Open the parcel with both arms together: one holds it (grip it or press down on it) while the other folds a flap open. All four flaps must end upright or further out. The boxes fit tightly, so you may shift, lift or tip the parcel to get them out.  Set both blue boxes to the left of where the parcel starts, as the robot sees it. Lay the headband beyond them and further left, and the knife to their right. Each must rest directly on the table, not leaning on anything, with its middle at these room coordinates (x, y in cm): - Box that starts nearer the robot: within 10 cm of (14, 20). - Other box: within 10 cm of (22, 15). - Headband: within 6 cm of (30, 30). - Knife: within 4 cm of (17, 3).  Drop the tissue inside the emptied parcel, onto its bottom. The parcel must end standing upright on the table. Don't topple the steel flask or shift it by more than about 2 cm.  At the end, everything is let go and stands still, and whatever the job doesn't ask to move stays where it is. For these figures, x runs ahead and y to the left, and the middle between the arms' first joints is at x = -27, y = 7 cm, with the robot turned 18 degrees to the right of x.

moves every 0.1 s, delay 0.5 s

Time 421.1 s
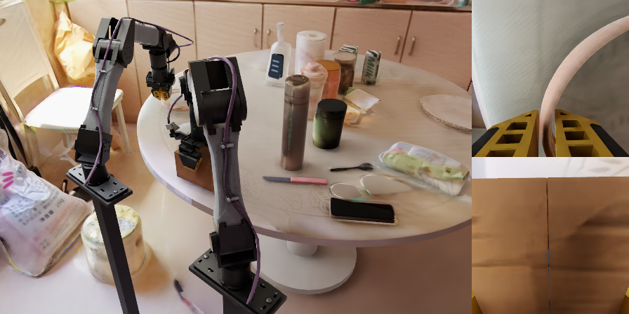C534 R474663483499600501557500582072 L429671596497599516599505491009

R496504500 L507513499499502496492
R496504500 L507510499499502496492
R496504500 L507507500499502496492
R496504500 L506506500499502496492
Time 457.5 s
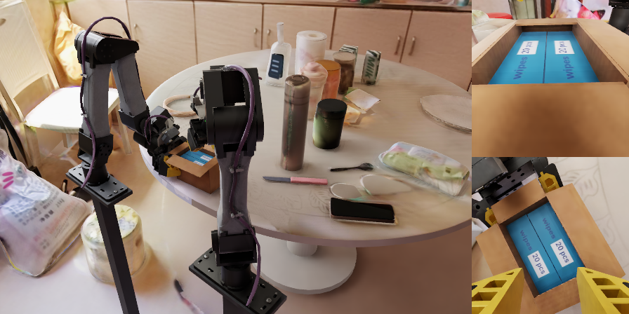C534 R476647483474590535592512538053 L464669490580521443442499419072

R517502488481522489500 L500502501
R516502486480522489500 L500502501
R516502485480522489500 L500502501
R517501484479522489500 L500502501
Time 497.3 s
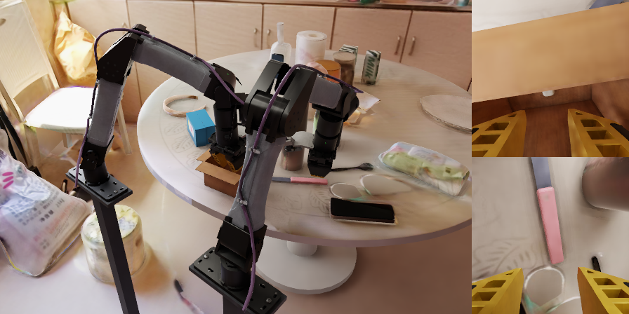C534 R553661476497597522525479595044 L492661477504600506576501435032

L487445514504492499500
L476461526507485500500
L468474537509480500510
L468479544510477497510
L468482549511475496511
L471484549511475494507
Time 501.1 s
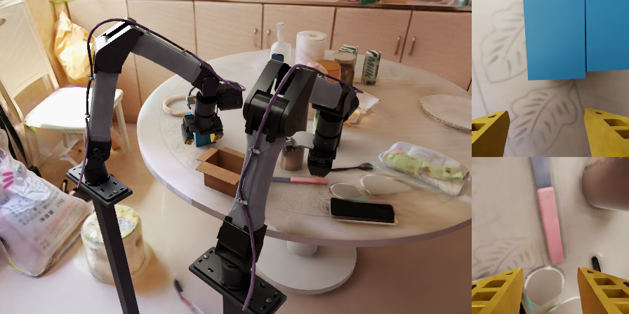C534 R553661476497597522525479595044 L469667519484593532594504533061

L507495504499498496500
L507495504499498496500
L507495504498498496500
L507495503498498496500
L507495503499498496500
L507495503499498496500
L507495504498498496500
L507495504498499496500
L507495503498499496500
L507495503499499496500
L507495503499499496500
L507495504498499496500
R501509504 L505500511498499496500
R502518508499500500500 L504505518498499496500
R503528512 L501506523499499496500
R503532514498500500500 L500506522498500497500
R504524513 L500504515498502498500
R504519510 L498503514498502499500
R505515509502502498500 L496503515498503499500
R505512507501502498500 L496503513498502499500
R503514505 L496503513
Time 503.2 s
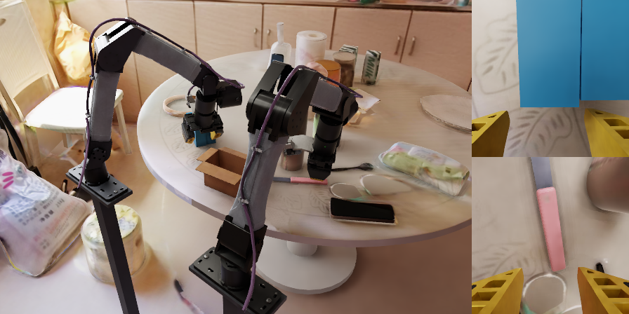C534 R552669478495598519524482595044 L469668526486594532593502536061

R502515504 L496503511498502499500
R501514504 L496503510497502500500
R501512503 L496503509
R501510502 L496503509
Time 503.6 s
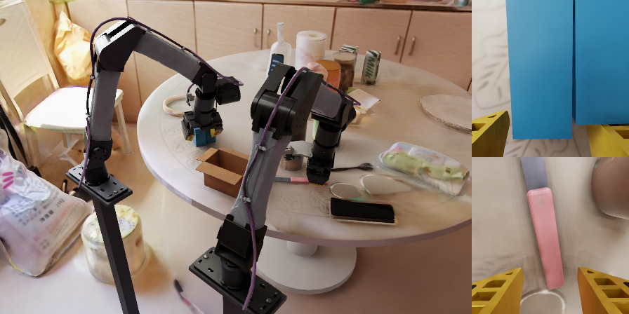C534 R553672480495598520525481595044 L468668529486594533593501536061

R501508502 L497502509
R501507501 L497502511
R501507501 L498502510
R500507501 L500502507
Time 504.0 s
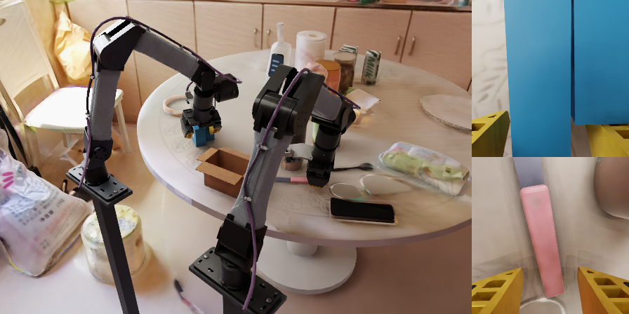C534 R553674480495598520525482595044 L467668532486594532593502536061

R500507501 L501501504498501498500
R500507501 L501501503
R500507500 L501501503
R501507500 L501501503
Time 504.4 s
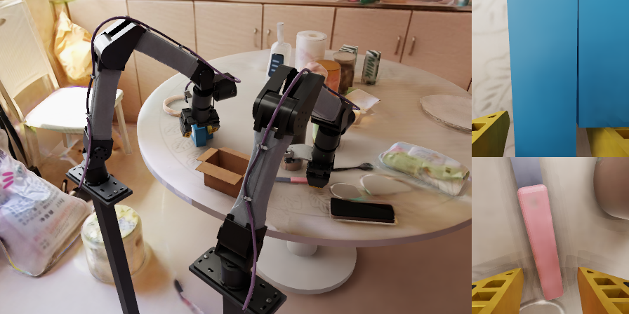C534 R553674480495598521525481595044 L466669534485594532593503535061

R501506500 L501501503
R501505501 L501501503
R501505501 L501501502
R501504501
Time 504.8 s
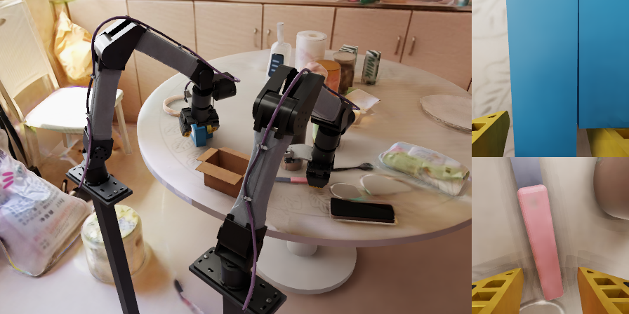C534 R553675480495598521525481595044 L466669534485594532594503535061

R501504500
R501504500
R501504500
R501504500
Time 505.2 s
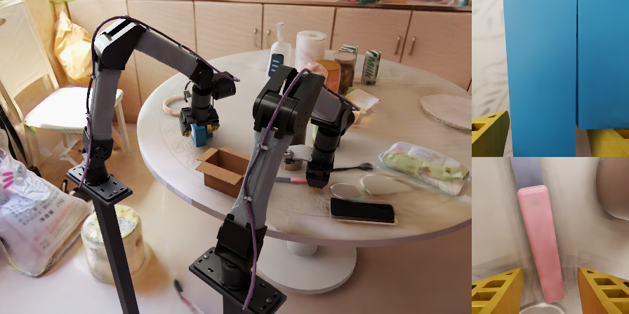C534 R553675480495598520525481595044 L466669535486594531594502535061

R501504500
R500504500
R500504500
R500504500
R500504499500500499467 L499499500500500500460
R500504499500499499467 L499500500500500500460
R500503500500499499483 L500500500500500500477
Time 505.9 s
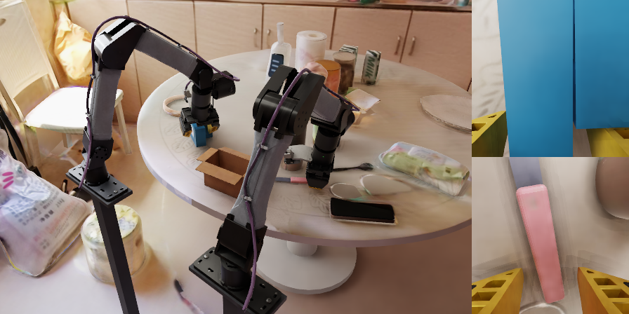C534 R553675480496598520526481595044 L466669535487594530594502535061

R499502499499499500491 L500499500501500500487
R499502499499499500491 L500499500501500500487
R499502499499499500491 L500499500500500500487
R499502499
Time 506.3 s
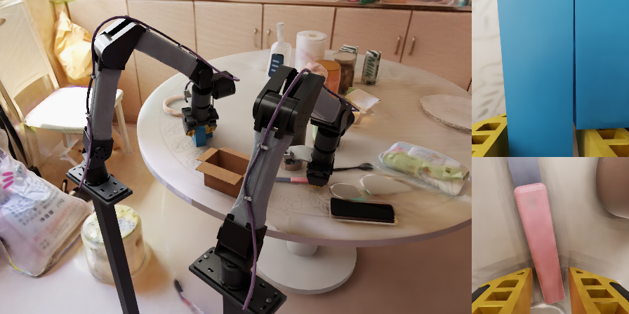C534 R554676481497598521526481595020 L466669535487594530594502535033

R499502499
R499502499
R499502499
R499502499
R499502499
R499502499
hold
R501491496 L497490499
R502479493 L494481498
R503466489499501501490 L485478495
R504452485498502501490 L476474491
R504448488 L476475491
R506438488499504499490 L473483489
R505432486498505499490 L474492489
R503430484497507500490 L472497488
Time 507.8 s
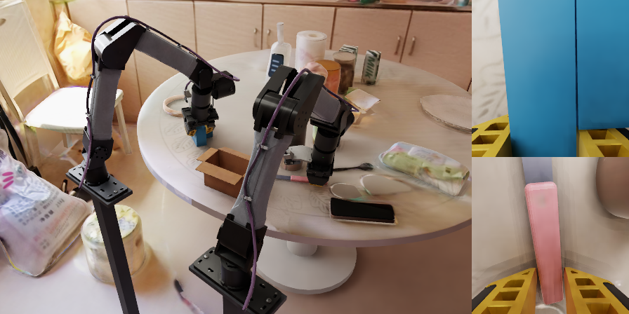C534 R553675479495598518526484595020 L465668535487595530594502535033

R496434480496508501490 L482498493
R491440477495509502490 L492497497
R488447477494509503490 L499498500503501497490
R488452480495508503490 L501498501503501497490
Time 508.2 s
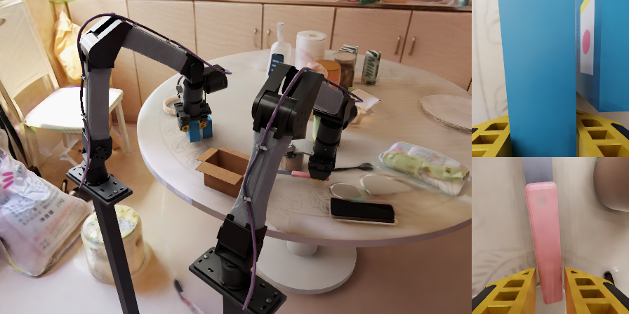C534 R554664478495599515527487595020 L457665532486595529594503535033

R489456483496507502490 L502497502503501496490
R490463485498505501490 L503495503503500496490
R490466486498505501490 L503496502503500496490
R490467487499504500490 L503497502503500497490
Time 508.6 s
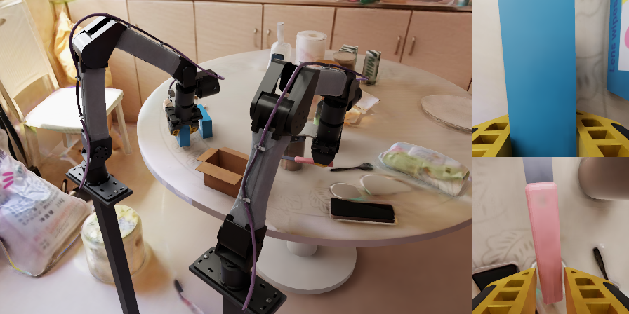C534 R554654475495599510532492594020 L453667530484595528594505535033

R491466489500504500490 L503498502503500497490
R490466490500504500490 L503499502502500497490
R490465491500504500490 L502500502502500497490
R491465491501503499490 L502500501502500498490
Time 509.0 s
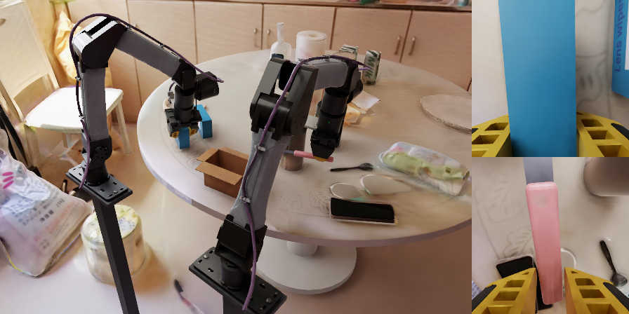C534 R552650472492600505537498593020 L453668530485595529594505534033

R492469492 L502500501
R493472491 L502499501
R494472492502502499490 L501499501
R495473493503502499490 L501499501
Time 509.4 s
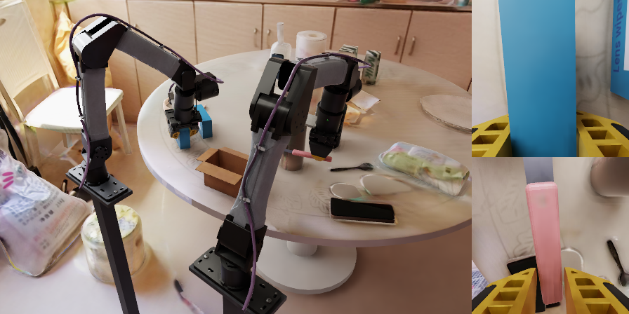C534 R551648471491600502539502592020 L454669531486595529594503534033

R495472494503502499490
R496473494503502498490
R496473494503501498490
R496473494503501498490
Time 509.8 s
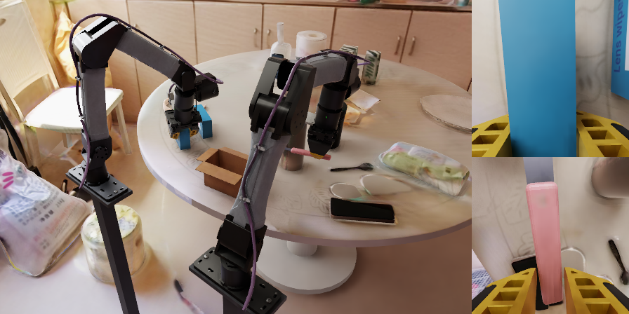C534 R550647470491600501540503592020 L454669531486595529594503534033

R495473495503501499490
R495473495503501499490
R495473495503501499490
R495474495503501499490
R495474494503501499490
R495477495503501499490
R496483496
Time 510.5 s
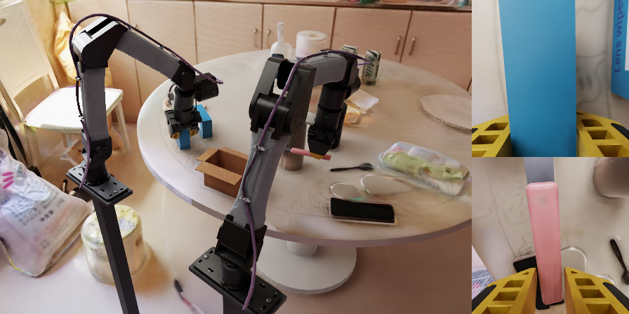C534 R550646470491600500540503592020 L454669531486595529594503534033

R497490497
R498493498
R498493498
R498493498
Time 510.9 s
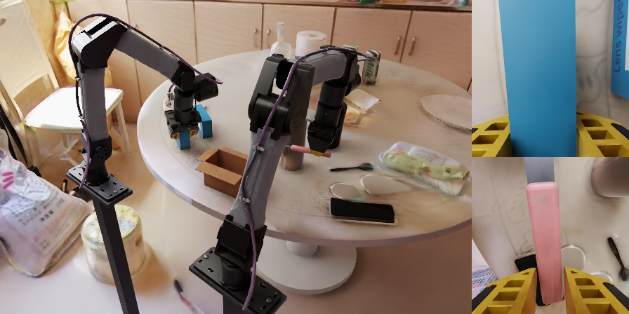C534 R550642470492600502540501592020 L453669531487595530594503534033

R498493498
R498493498
R498493498
R498493498
R498493499
R499494499
R499496500
R500497501
R500498501
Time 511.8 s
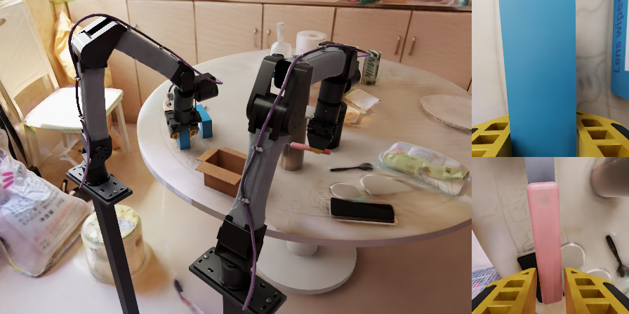C534 R549641469492600502540502591020 L454669531487594530594502534033

R500498501
hold
hold
L499499500500500500535
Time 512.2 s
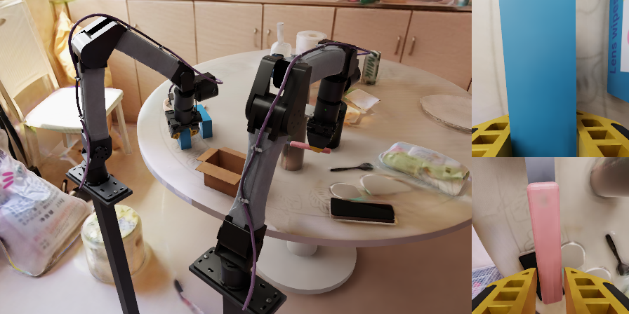C534 R549640469492600502540501591020 L454669531488594530594501534033

L499499500500500500535
L499499500500500500523
hold
hold
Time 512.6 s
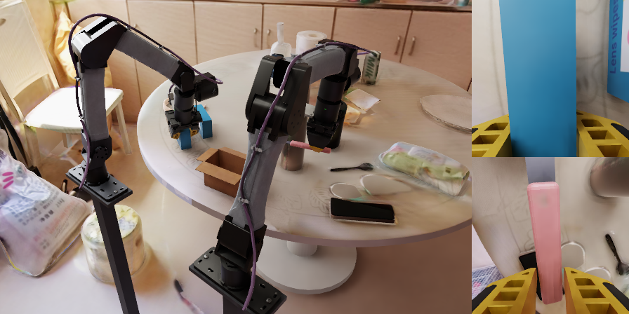C534 R549640469492600502541501591020 L454669531488594530594501534033

hold
R486500500500505500490 L499487499
R473500500500509500490 L499475499
R459501501500513500490 L498462500
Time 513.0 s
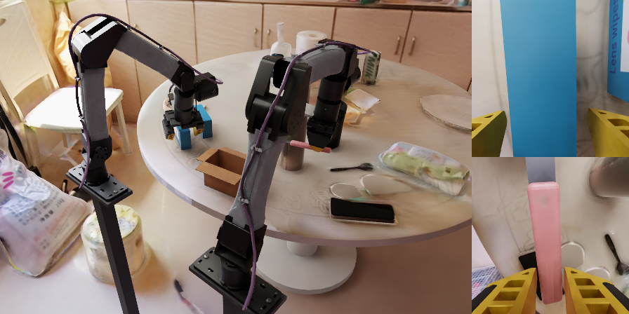C534 R549640469492600503541501591020 L454669531488594531594501534066

R455504504500515500490 L500453501
R457508508501518499490 L498451500
R475510508502515499490 L494467498499499503500
R477510513502517499490 L479478499499495503500
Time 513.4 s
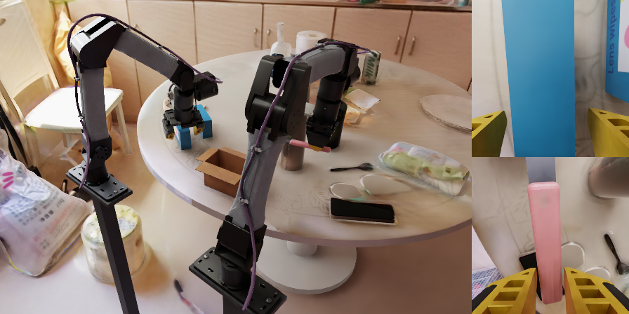C534 R544638468492600503545501589019 L454666531488594531594500534066

R474510518502518499490 L467484501501490502500
R470510519502519499490 L461484504502487500500
R464510523502520499490 L455486504503485499500
R466509525503522499490 L453490504503484499500
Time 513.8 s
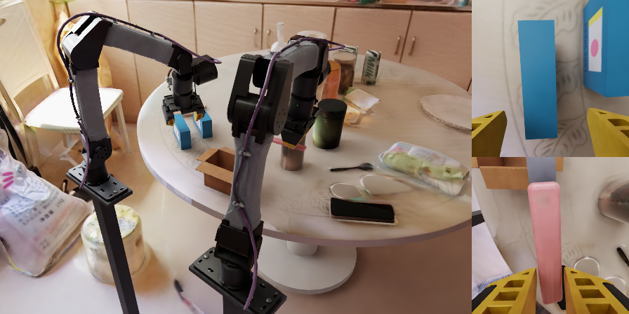C534 R529637468492600503555502584019 L455653532491594533594497534066

R473509525503521499490 L458493503503485499500
R475511529503523499490 L464495502502487500500
R476512535503526499490 L470496502502489500500
R484512532503521498490 L479499501500492501500
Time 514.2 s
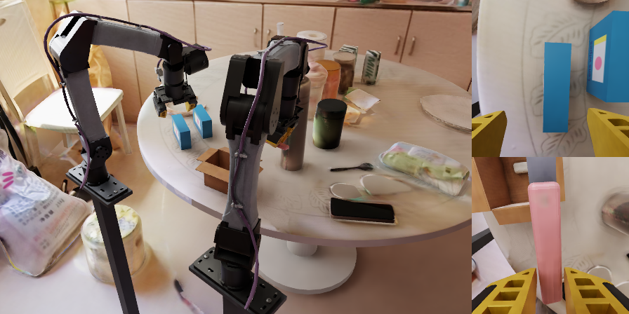C534 R519638472492600503565503576019 L447647534491593535590492543066

R488516539503522498490 L486501499499495502500
R490520543503524498490 L493503498498497502500
R491523550503527498490 L495504498498497502500
R491524554503528497490 L495504498498498502500
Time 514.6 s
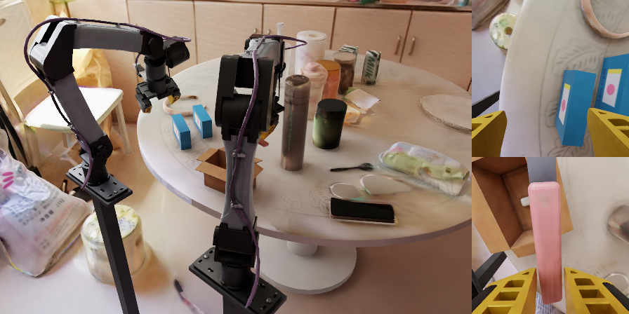C534 R508637477492600505579503561019 L435644535490592538583487554066

R494524556504529497490 L495504498498498502500
R498525556504530497490 L495504498498498502500
R500528555503530496490 L495504498498498502500
R501530555503530496490 L495503498498498502500
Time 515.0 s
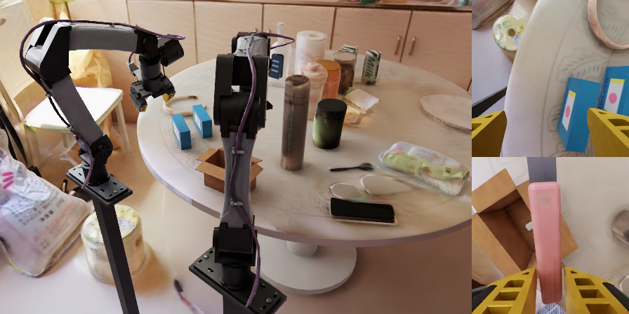C534 R501639486492599508591504541019 L433644535489592539581486557066

R501538551502528496490 L495503498498498502500
R501545546500527496490 L495503498498498502500
R503540535500520496490 L495503498498498502500
R505545531500517496490 L495503498498498502500
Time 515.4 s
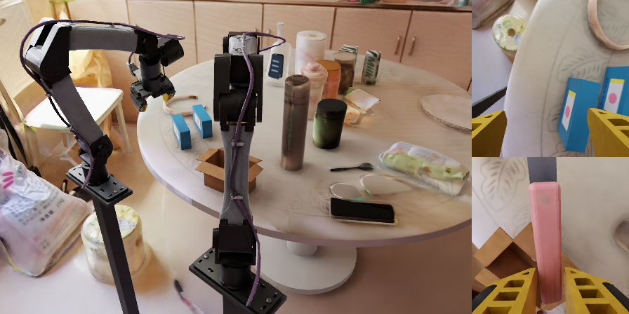C534 R498642498494599511598504518019 L433644535489592539581486557066

R505549528499514496490 L495503499498498502500
R506542527501510496490 L496503499
R505546525501509496490 L498503500
R505544522500507496490 L499503500
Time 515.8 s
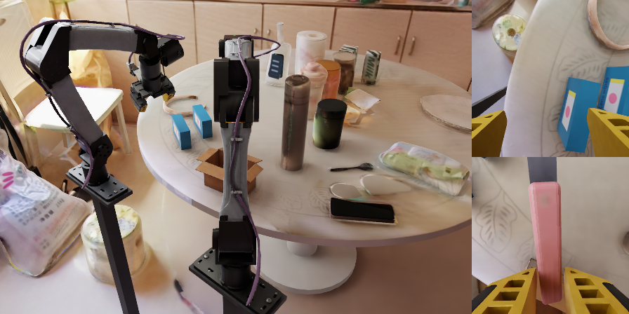C534 R496650510497599510600504491019 L433644535488592538581486557066

R505544522500507495490 L499502500
R505542520500505495490 L499502500
R505539517501504495490 L500502500
R505534516502503495490 L500503500
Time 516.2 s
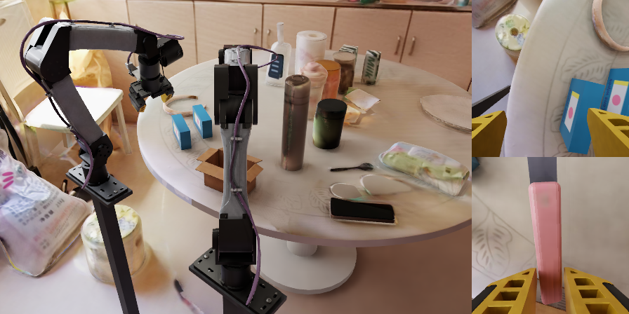C534 R496658514497600508598505481019 L432644535487592537580487558066

R505533516502502495490 L500502500
R505536514501501495490 L500502500
R505537512500501495490 L500502500
R505536511500501495490 L500502500
